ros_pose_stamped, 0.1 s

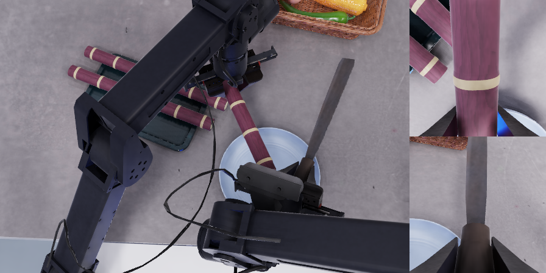R 194 -92 168, 77 -44 -46, -36 -90 27, 26. L 361 33 123, -2 1 -100, 39 -92 -2, 28. Camera -13 11 852, 36 9 -93, 5 -100 -7
right_pose: {position: {x: 0.1940, y: -0.0916, z: 0.1675}, orientation: {x: 0.849, y: -0.092, z: 0.477, w: 0.209}}
right_gripper: {position: 0.0256}
left_pose: {position: {x: 0.3612, y: 0.0328, z: 0.1225}, orientation: {x: -0.980, y: -0.201, z: 0.009, w: 0.006}}
left_gripper: {position: 0.0278}

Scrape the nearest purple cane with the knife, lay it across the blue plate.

right_pose: {position: {x: 0.1940, y: -0.0916, z: 0.1715}, orientation: {x: 0.848, y: -0.091, z: 0.478, w: 0.212}}
right_gripper: {position: 0.0000}
left_pose: {position: {x: 0.3628, y: 0.0341, z: 0.1223}, orientation: {x: -0.882, y: -0.471, z: 0.006, w: 0.005}}
left_gripper: {position: 0.0000}
